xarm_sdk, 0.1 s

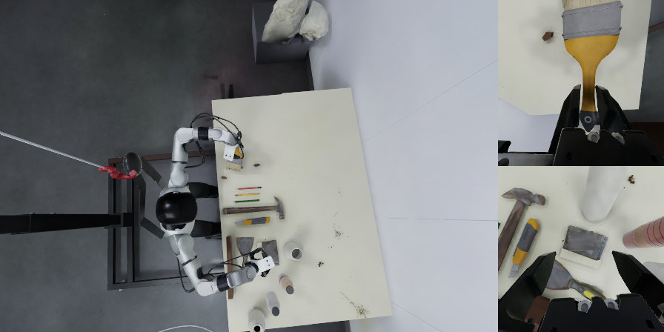R 344 -251 118, 53 18 -83, 31 -95 0, 82. L 274 296 136, 20 9 -98, -89 43 -14, 21. Camera 283 -45 1360, 3 18 -98, 99 -11 1
right.set_servo_cartesian([344.2, -251.5, 118.2, -179.9, -34.1, 18.1])
right.set_gripper_position(847)
left.set_servo_cartesian([274.1, 296.1, 136.0, -172.0, 9.7, -114.4])
left.set_gripper_position(216)

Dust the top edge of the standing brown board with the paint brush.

right.set_servo_cartesian([344.0, -251.6, 118.0, -179.9, -34.1, 18.1])
right.set_gripper_position(848)
left.set_servo_cartesian([269.9, 267.1, 142.8, -171.0, 8.9, -126.2])
left.set_gripper_position(0)
